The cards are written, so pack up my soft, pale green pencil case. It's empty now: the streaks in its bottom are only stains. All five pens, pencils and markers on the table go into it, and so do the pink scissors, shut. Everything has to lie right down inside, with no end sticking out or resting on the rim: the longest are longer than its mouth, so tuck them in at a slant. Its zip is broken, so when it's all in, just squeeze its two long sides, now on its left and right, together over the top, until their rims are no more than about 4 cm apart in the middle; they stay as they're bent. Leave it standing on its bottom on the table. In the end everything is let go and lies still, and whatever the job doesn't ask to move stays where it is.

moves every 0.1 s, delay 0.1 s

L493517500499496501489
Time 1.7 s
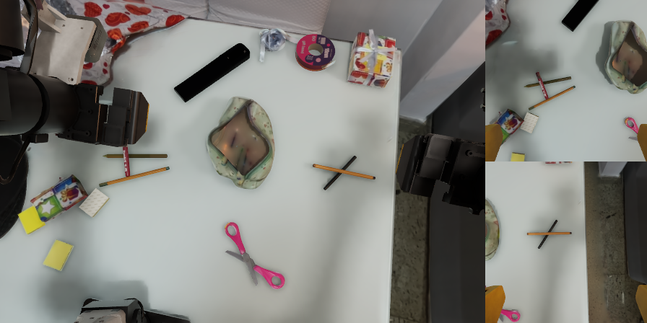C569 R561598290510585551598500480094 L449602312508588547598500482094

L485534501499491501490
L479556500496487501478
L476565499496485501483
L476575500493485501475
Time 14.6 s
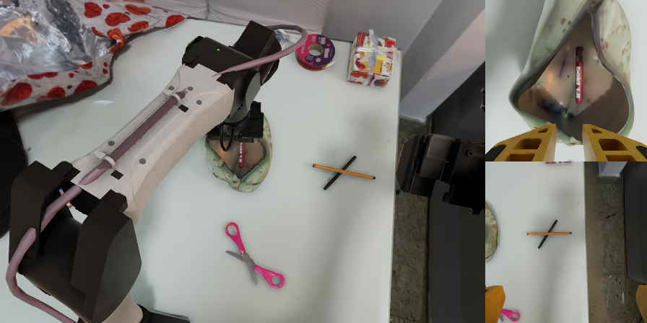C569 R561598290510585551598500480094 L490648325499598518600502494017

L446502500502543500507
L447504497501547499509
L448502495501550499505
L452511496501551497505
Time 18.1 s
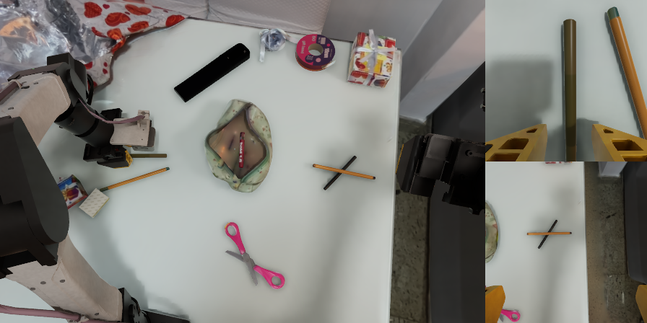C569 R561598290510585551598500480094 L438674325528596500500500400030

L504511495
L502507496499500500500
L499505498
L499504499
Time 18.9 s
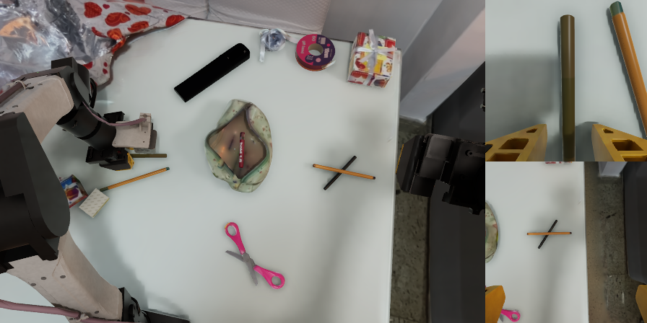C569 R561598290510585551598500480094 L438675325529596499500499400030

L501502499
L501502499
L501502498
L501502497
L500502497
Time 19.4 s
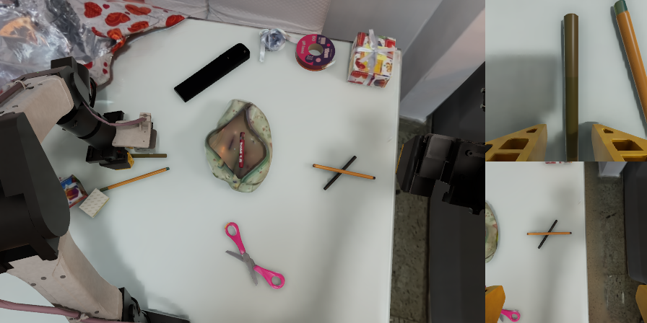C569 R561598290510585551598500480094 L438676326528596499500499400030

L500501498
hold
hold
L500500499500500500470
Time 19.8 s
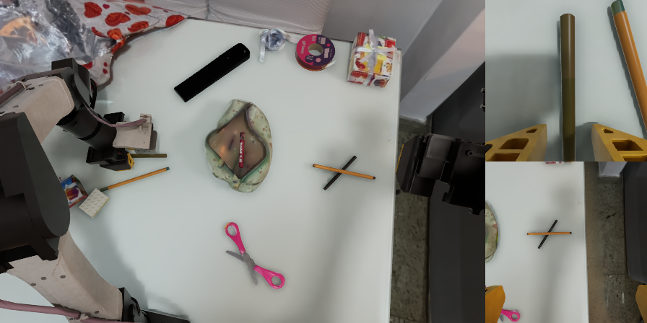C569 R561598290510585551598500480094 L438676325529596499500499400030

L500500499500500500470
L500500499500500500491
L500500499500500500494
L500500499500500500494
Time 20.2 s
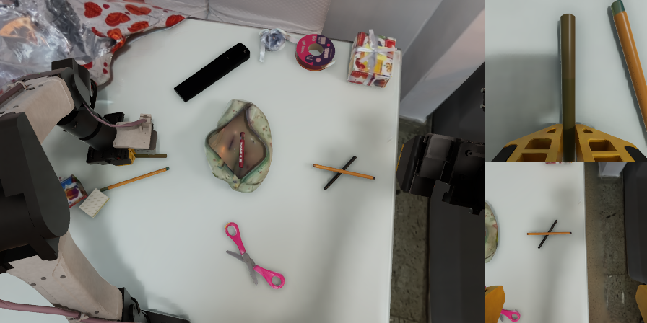C569 R561598290510585551598500480094 L438676325529596499500499400007

L500500499500500500494
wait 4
L499488504502500501494
L498476509505500502494
L503460510505496502494
L507444510505492502494
L508436512506481505494
L509438511505471507494
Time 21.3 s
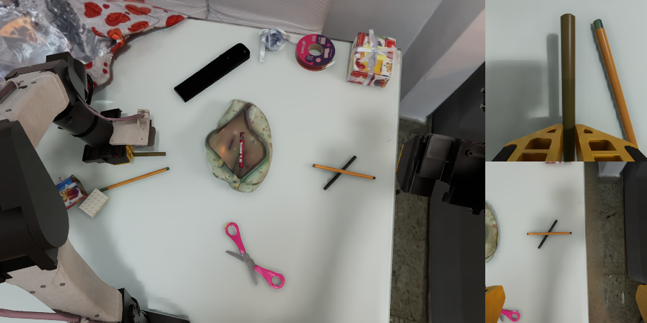C569 R561598290510585551598500480094 L439668324529596499504498400007

L514444507503463507494
L517448505501459506494
L527458502500457504494
L534467500501455504494
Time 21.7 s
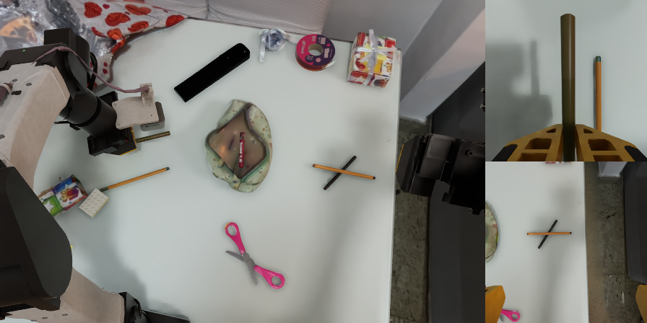C569 R561598290510585551598500480094 L446652324521597508538499408007

L544476497500454503494
L551484493499452502494
L555489498499451502494
L557490502500450502494
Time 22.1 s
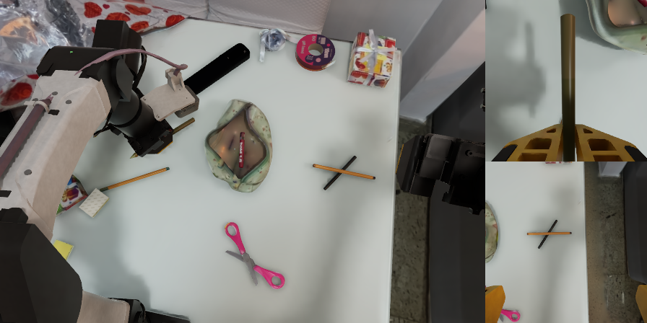C569 R561598290510585551598500480094 L462648322515598512566499425007

L556489499500449503494
L555488498500449503494
L551488500501451503494
L547490502502453504494
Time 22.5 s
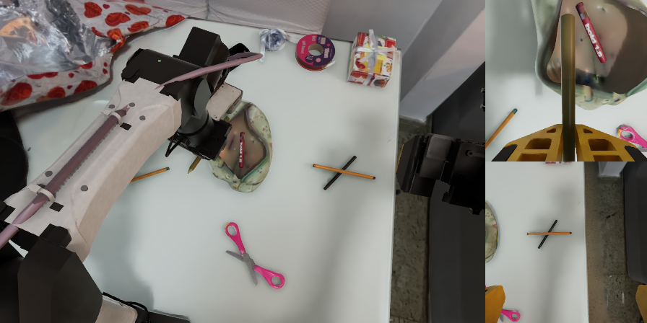C569 R561598290510585551598500480094 L483647318507599512590500456007

L535495504502461503494
L524499505502469501494
L510497507502478501494
L504494508503486501494
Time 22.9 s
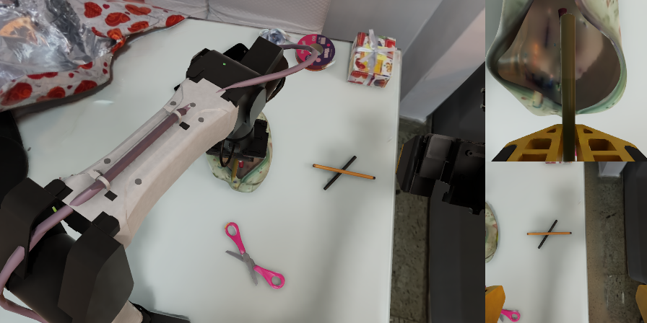C569 R561598290510585551598500480094 L494649315500599510599501487007

L503491509504492501494
L502491508504495501494
L502491508504497501494
L502491508504498502494
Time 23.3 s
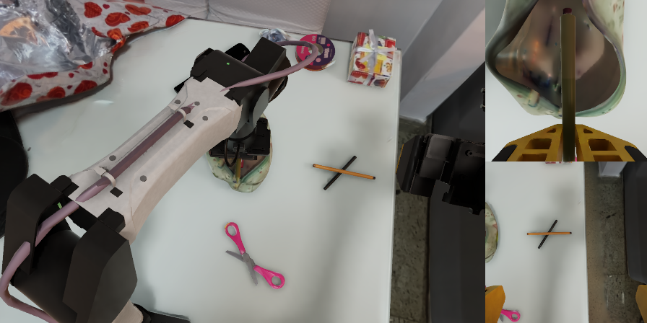C569 R561598290510585551598500480094 L495649316500599510600501495007

L502493506503499502494
L501497504
hold
hold
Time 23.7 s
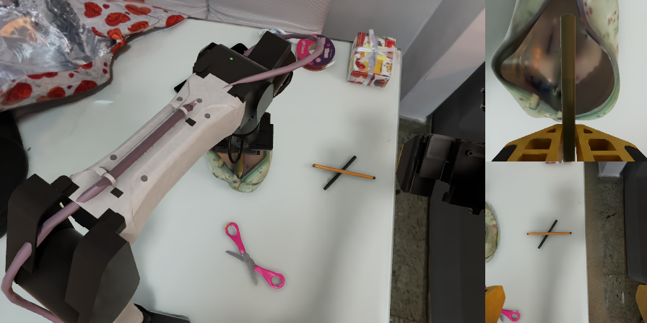C569 R561598290510585551598500480094 L495647318498599513600502497007

hold
hold
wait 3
L497504496492501498494
L494507493484502497494
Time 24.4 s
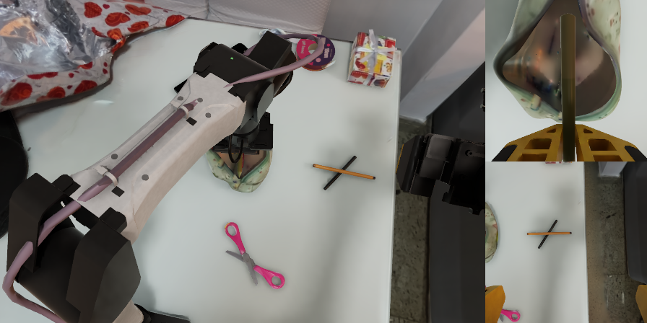C569 R561598290510585551598500480094 L495647317497599512600503497007

L496510492479502496494
L497511492478503496494
L501520496484503495494
L503528501490502495494
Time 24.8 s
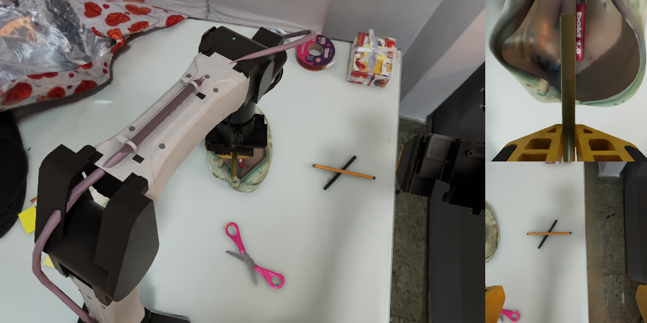C569 R561598290510585551598500480094 L492651314494599491600505495007

L500530508496501497494
L496530511499501499494
L494529511501500500494
L494528510503500500494
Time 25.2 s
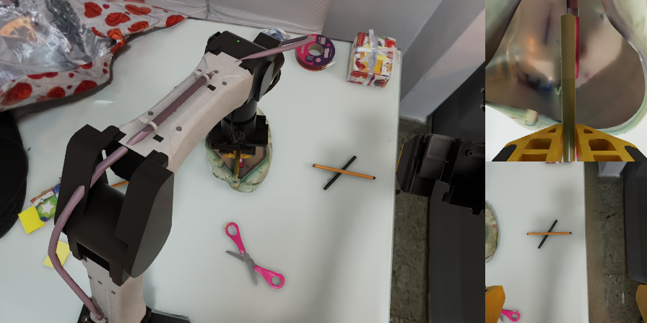C569 R561598290510585551598500480094 L494659318496599489600503493007

L498519510507500499494
L501511509511500499494
L501508509513500500494
L499506509515499500494
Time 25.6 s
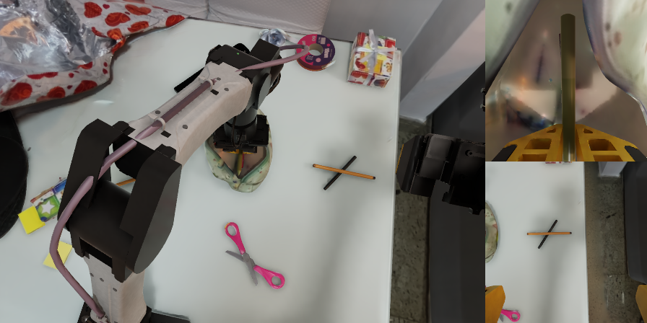C569 R561598290510585551598500480094 L495666324499600499600501493007

L498498504512499500494
L496498502513498500494
L496500502516498499494
L495500499513498499494
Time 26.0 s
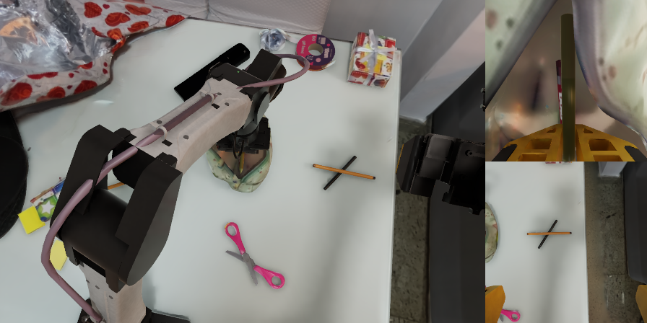C569 R561598290510585551598500480094 L496669327500599514600501493007

L493500494508498500494
L494500495506498500494
L495501494506499500494
L496499495505499500494
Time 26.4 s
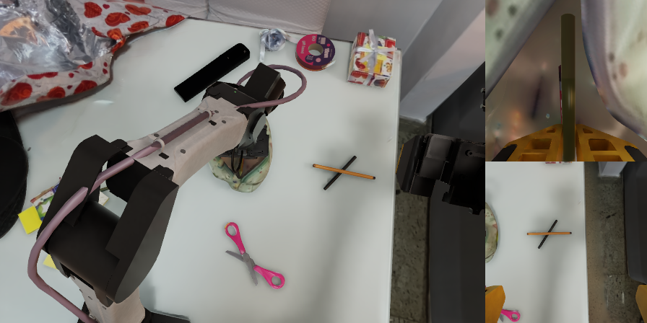C569 R561598290510585551598500480094 L496671327499597523600502494007

L497498497503499500494
L498498500501499500494
L499497500501499500514
L499497500501499500509
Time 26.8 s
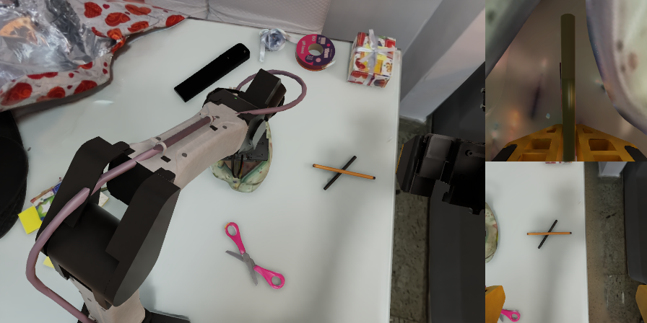C569 R561598290510585551598500480094 L495672326498597524600503494008

L499497500501499500505
L500497500
L500497500
L500497500
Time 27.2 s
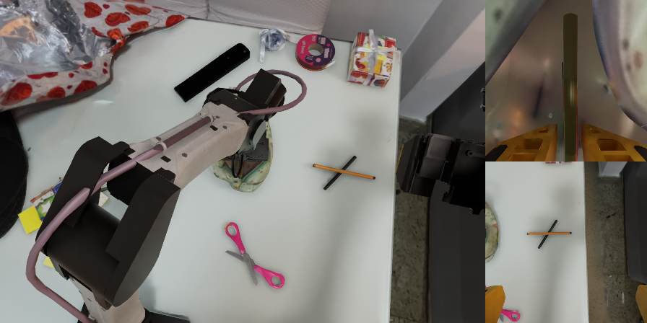C569 R561598290510585551598500480094 L495672326498597524600503495015

L500497500
L500497500
L500497500
L500497500
L500497500
L500497500
L500497500
L500498500
L500498500
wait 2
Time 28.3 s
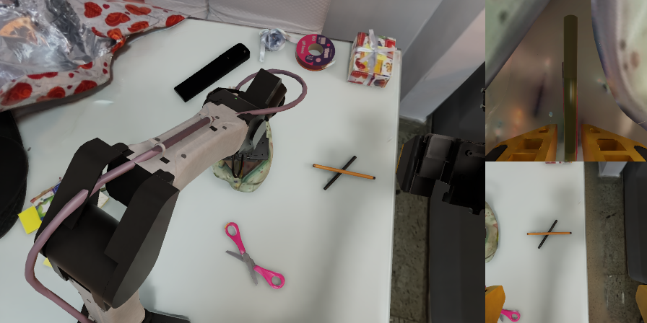C569 R561598290510585551598500480094 L495672326498597525600503495015

hold
hold
L499492501500501498500
L498484503500503495500
L498475503499503496500
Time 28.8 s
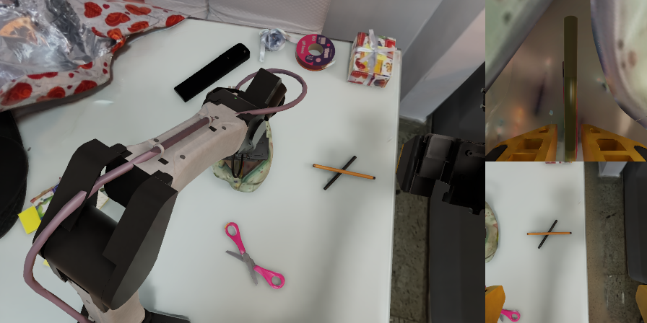C569 R561598290510585551598500480094 L495671326498597525600503495015

L500471502497503496500
L501461505497502496500
L502451506497502496500
L492446504498507495500
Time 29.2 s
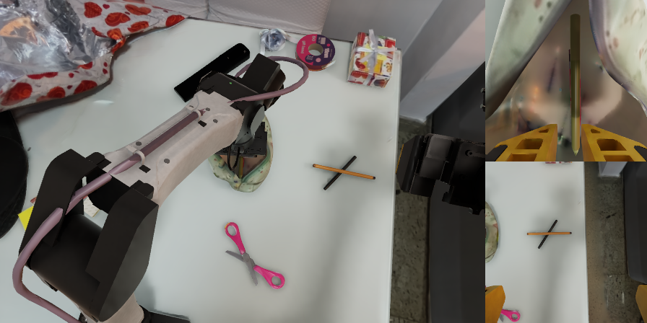C569 R561598290510585551598500480094 L494661324498598520600504493015

L481445502500512495500
L458468493501523495507
L443491487503532495507
L433507480502540497510
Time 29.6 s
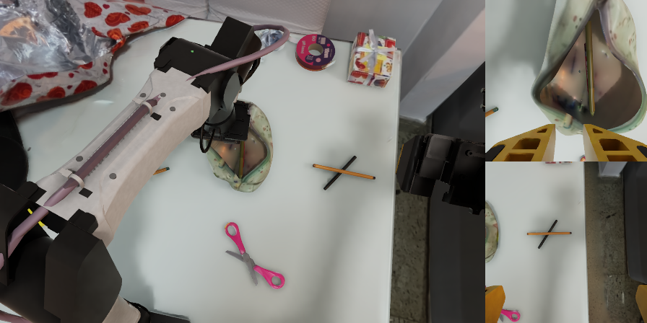C569 R561598290510585551598500480094 L484645324503598521599501484020

L434512477501545499506
L442518480502548498505
L448522482504549497500
L454537483503550495500
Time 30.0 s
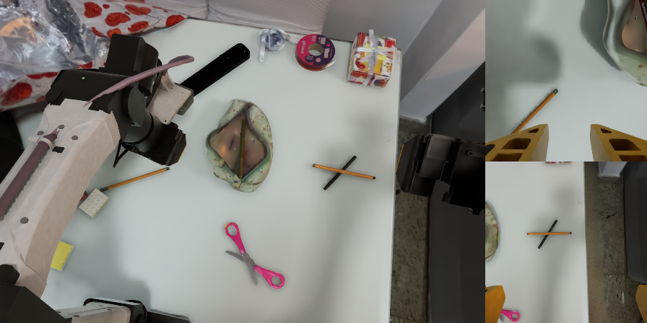C569 R561598290510585551598500480094 L459647317510598520588501452028

L458548483501551494500
L464548484502549494500
L469547485502546493500
L478533491502538494500
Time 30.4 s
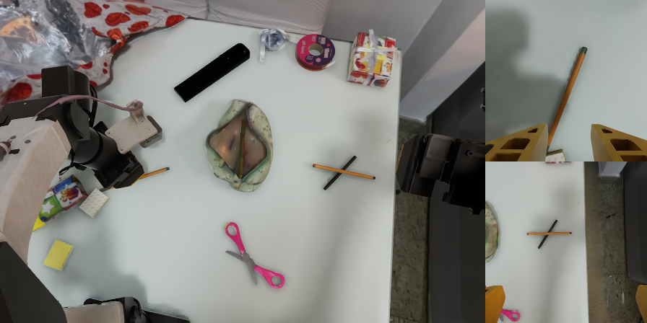C569 R561598290510585551598500480094 L442659312518597514561500421029

L485522496502531496500
L495514500502521496500
L500509502502513496500
L502506503501507495500
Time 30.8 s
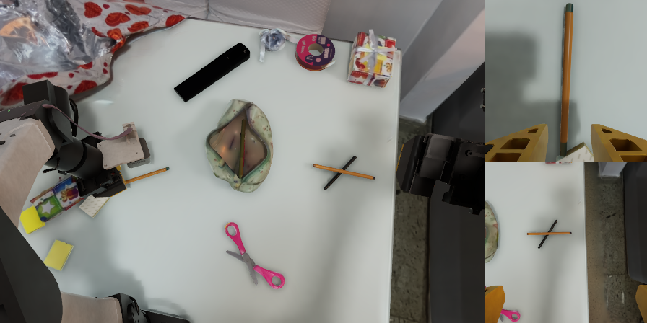C569 R561598290510585551598500480094 L436665310522597509536501407029

L502506503500503495500
L502506503500501495500
L502506503500501495500
L502504503500500496500
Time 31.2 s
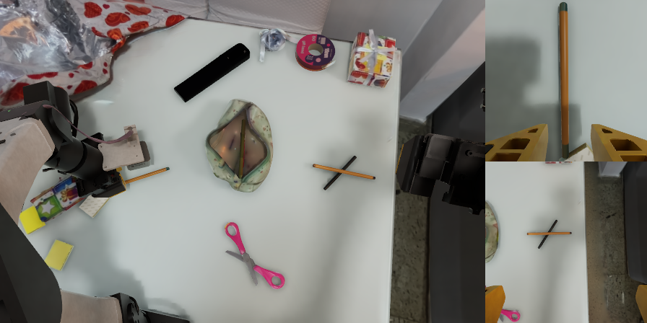C569 R561598290510585551598500480094 L436666310523597508534500406029

L502501503501500497500
L501500503
L500499503
hold
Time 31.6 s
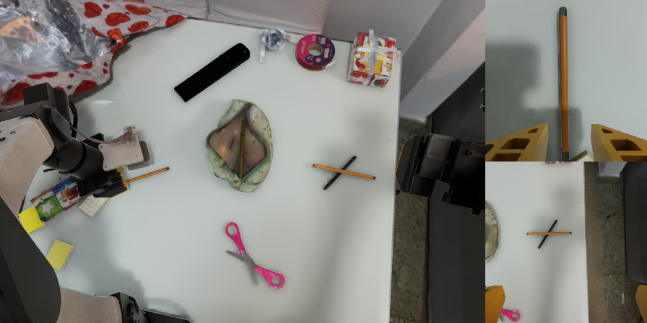C569 R561598290510585551598500480094 L437667310526596509534499406029

hold
hold
hold
L505508502
L509514504
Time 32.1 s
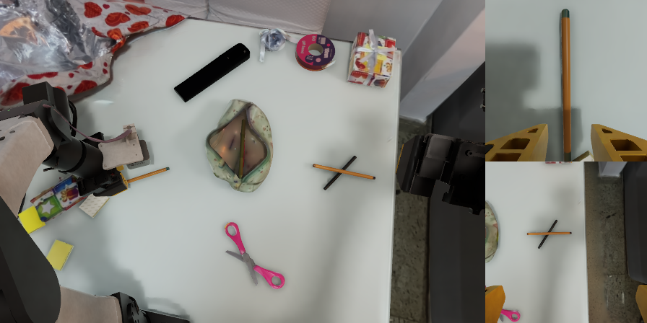C569 R561598290510585551598500480094 L437667311526596510534500406029

L513518502
L516518496495500499500
L513518491494500499500
L509518490495499499500
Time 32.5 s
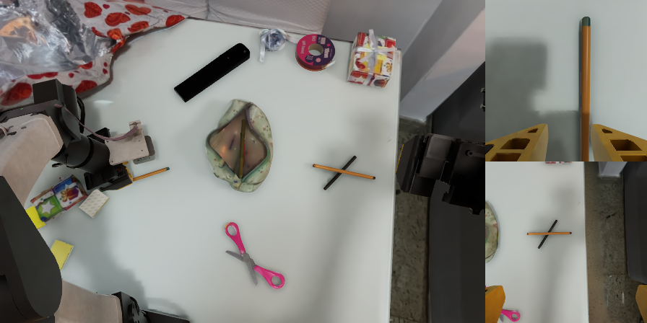C569 R561598290510585551598500480094 L438670315526596512533503406029

L507517489496499499500
L507516488495500499500
L505514488496500499500
L503514488496500499500
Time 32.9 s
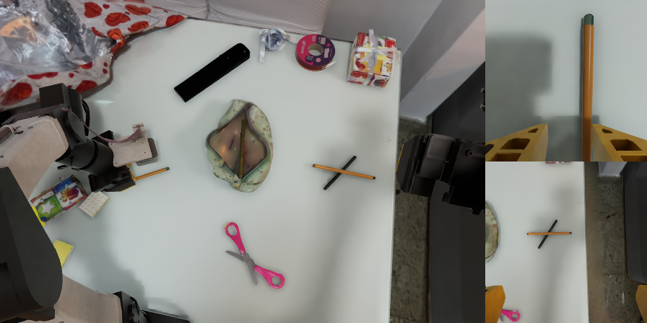C569 R561598290510585551598500480094 L439673315526596512534502406029

L502512488496500499500
L503510488496500499500
L504508489497500500500
L504509489497500500500
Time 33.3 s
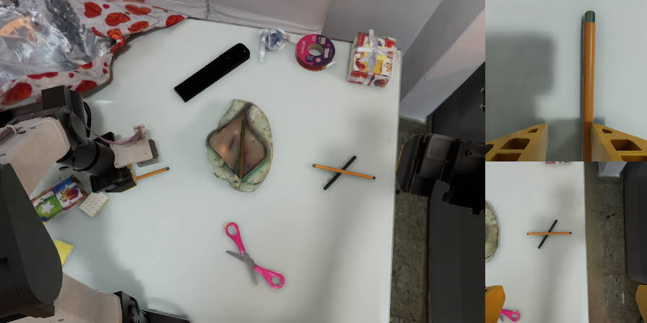C569 R561598290510585551598500480094 L439674315526596512534502406029

L503509488496500500500
L503508487496500500500
L503508488496500500500
L503508488496500500500
L503508488496500500500
L503506488496500500513
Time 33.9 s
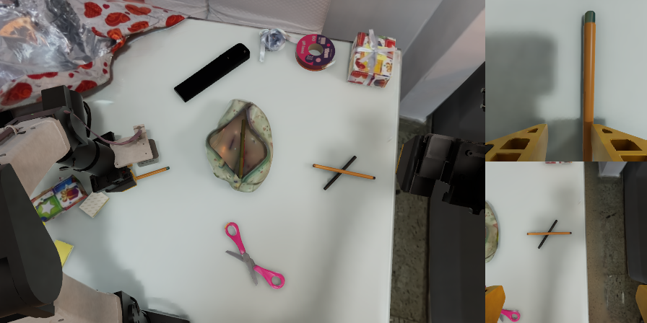C569 R561598290510585551598500480094 L439674315526596512534503406029

L503503488496500500513
L503504487496500500507
L502505488496500500500
L502506488496500500500
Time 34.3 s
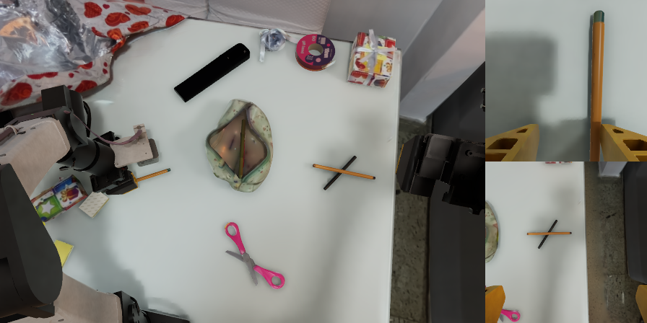C569 R561598290510585551598500480094 L439674315526596513534503406041

L502507488496500500500
L503507488496500500500
L502506490496500500500
L501505491497500500500
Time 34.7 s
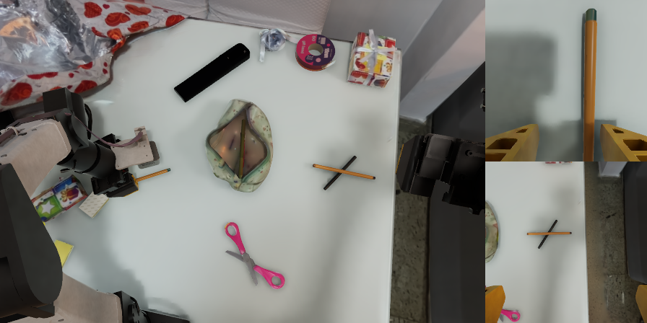C569 R561598290510585551598500480094 L439675314527596512534502406042

L501504492497500500500
L501504492
L501504492
L501503493
L500502495
L500501498
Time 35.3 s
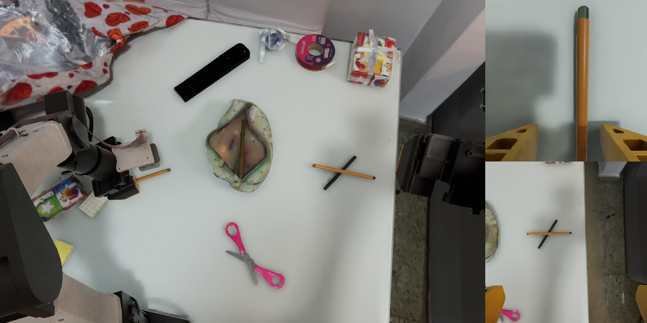C569 R561598290510585551598500480094 L439676313527596510534500406042

L500501498
L500501498499500501460
L500501498499500501460
L500501498499500501483
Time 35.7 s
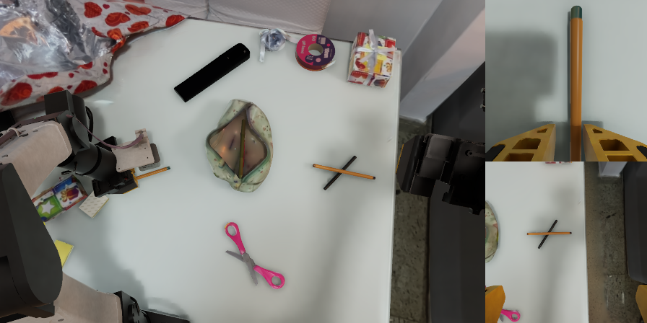C569 R561598290510585551598500480094 L439676313527596510534501406006

L499501498499500501495
L499501498499500501495
L499501498499500501495
L499501498
L499501498
L499501498
L499501498
hold
L498490503502500501495
L497479508504500502495
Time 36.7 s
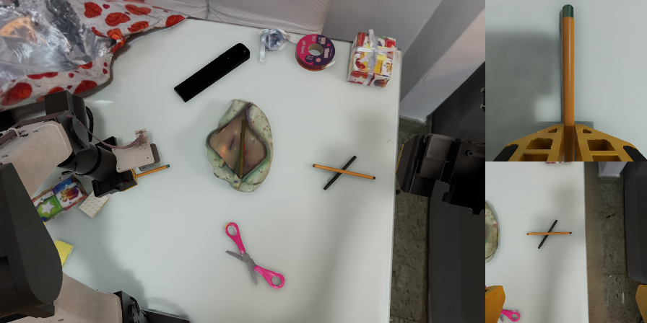C569 R561598290510585551598500480094 L440676313527596510534500406006

L500461508504496504495
L502443513505491506495
L510428520508479506495
L518424522509469505495
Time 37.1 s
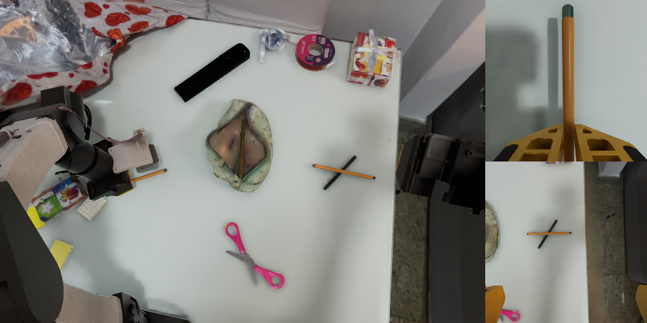C569 R561598290510585551598500480094 L440668309523597505538495408006

L532433519507462503495
L541443518506457501495
L558463519504454500495
L569477520503452500495
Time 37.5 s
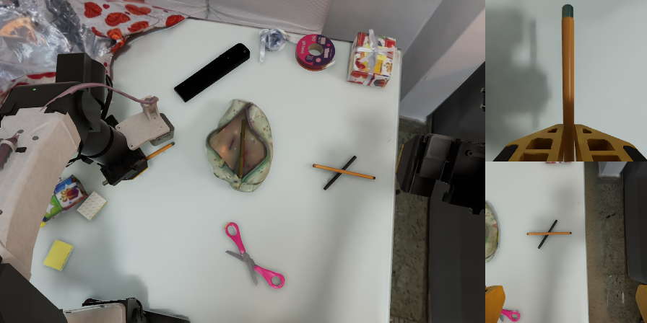C569 R561598290510585551598500480094 L451651312513598512564501423006

L576483515502451500495
L577485513501449500495
L571486513502450499495
L567486514503452499495
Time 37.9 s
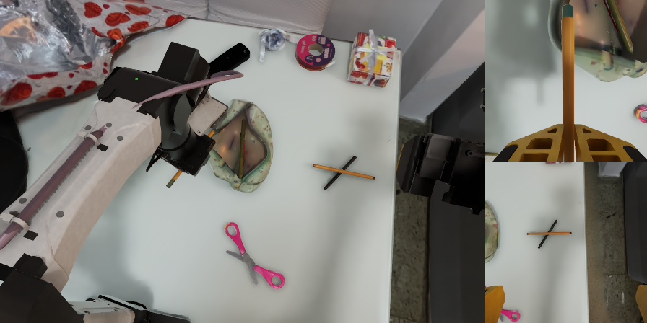C569 R561598290510585551598500480094 L476649313503599512588503452006

L551490513503460498495
L539494511503468496495
L521494509503479496495
L513491509503487496495
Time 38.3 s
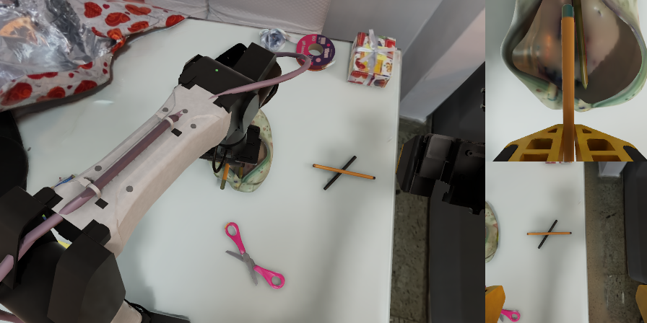C569 R561598290510585551598500480094 L491649314497599511599505484006

L510489509504493496495
L510489509504496497495
L509489508504498497495
L509489508504499497495
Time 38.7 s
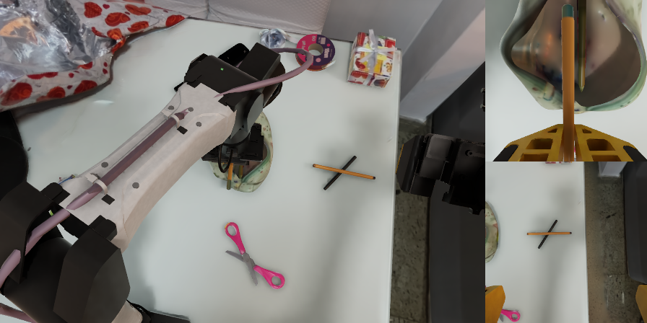C569 R561598290510585551598500480094 L491649314496599510600505493006

L507492505503500497495
L505495503
L503497502
L503497501
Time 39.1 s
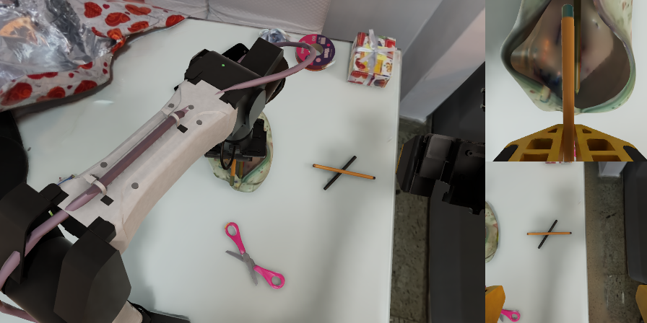C569 R561598290510585551598500480094 L492648315497599512600503493006

L502498500
L502499500
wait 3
L501503499492500499495
L500507497483499498495
L501514496476499498495
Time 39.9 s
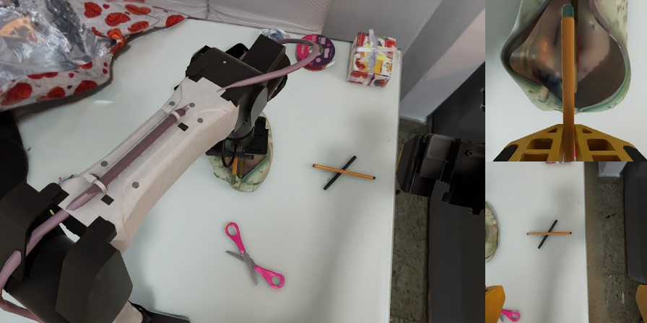C569 R561598290510585551598500480094 L494647315498599510600503493006

L501520494473498498495
L499529500483499500495
L497536507492500501495
L495528505496501501495
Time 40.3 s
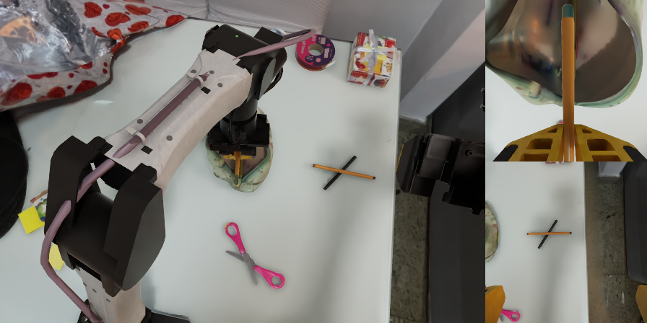C569 R561598290510585551598500480094 L494653315497599489600502495006

L492528505497500502495
L491531506499500502495
L491533510501500502495
L489533509502500503495
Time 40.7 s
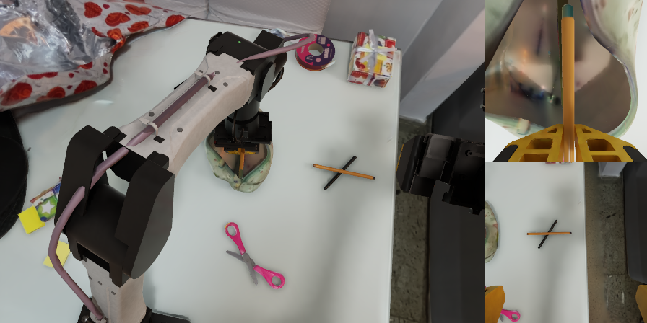C569 R561598290510585551598500480094 L496659320500600493600500495006

L493523509507500503495
L496514508510500503495
L494508502507500504495
L493505502510499503495
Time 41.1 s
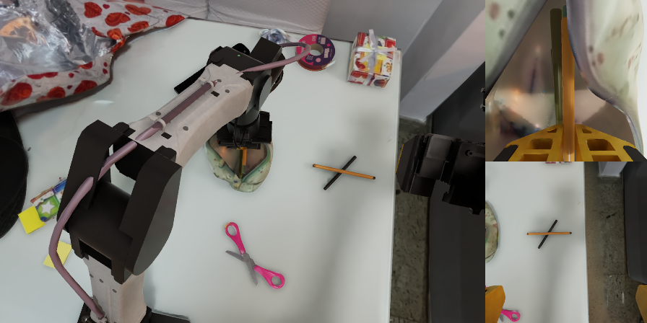C569 R561598290510585551598500480094 L497665326501600503600499494006

L494504504514498502495
L492503502512498503495
L490504496509497504495
L490506494508498504495
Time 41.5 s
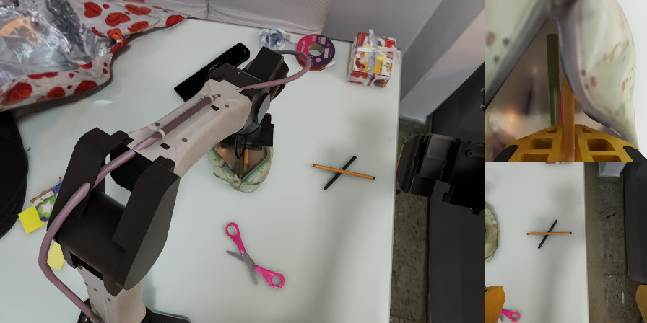C569 R561598290510585551598500480094 L498667329503598517600498495006

L490507492508498503495
L490505492506498503495
L491505494503498504495
L492505496500498505495
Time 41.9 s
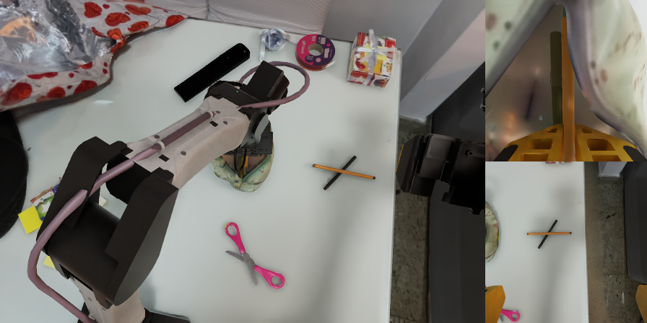C569 R561598290510585551598500480094 L498670328502597525600499495006

L492504497499499504514
L493504497499499503509
L493504497499499503506
L493504497499499503500
